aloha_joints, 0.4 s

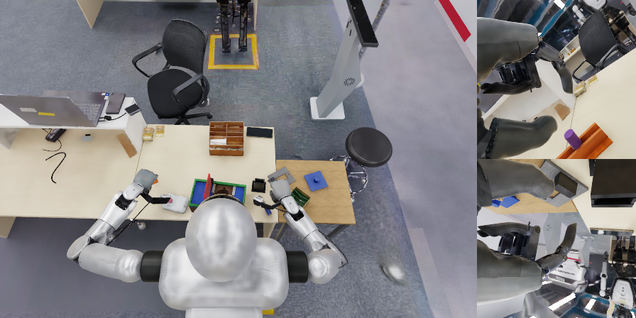R joints -14 -26 37 -86 61 -3 10, 434 -203 108, 42 9 -90, 87 24 43, 43, tips 48 116 111, 43 170 116, 15 109 55, -1 115 59, -24 114 57. L joints -21 57 -34 -97 -55 -15 -2, 429 384 166, 36 26 -90, -86 47 -21, 36, tips 42 -119 95, 44 -151 129, 17 -105 64, 1 -110 63, -23 -110 63. Camera -118 -38 1402, 48 0 -88, 1 -100 0
[-0.369, 0.986, -0.601, -1.699, -0.955, -0.267, -0.036, 0.39, 0.042, -0.119, 0.095, 0.044, -0.151, 0.129, 0.017, -0.105, 0.064, 0.001, -0.110, 0.063, -0.023, -0.110, 0.063, -0.248, -0.459, 0.646, -1.506, 1.064, -0.057, 0.182, 0.45, 0.048, 0.116, 0.111, 0.043, 0.170, 0.116, 0.015, 0.109, 0.055, -0.001, 0.115, 0.059, -0.024, 0.114, 0.057]

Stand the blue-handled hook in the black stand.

[-0.369, 0.986, -0.601, -1.699, -0.955, -0.267, -0.036, 0.44, 0.042, -0.119, 0.094, 0.044, -0.151, 0.129, 0.017, -0.105, 0.064, 0.001, -0.110, 0.063, -0.023, -0.110, 0.063, 0.077, -0.081, 0.413, -1.529, 0.961, -0.301, 0.413, 0.42, 0.048, 0.116, 0.111, 0.043, 0.171, 0.116, 0.015, 0.109, 0.055, -0.001, 0.115, 0.059, -0.024, 0.114, 0.057]
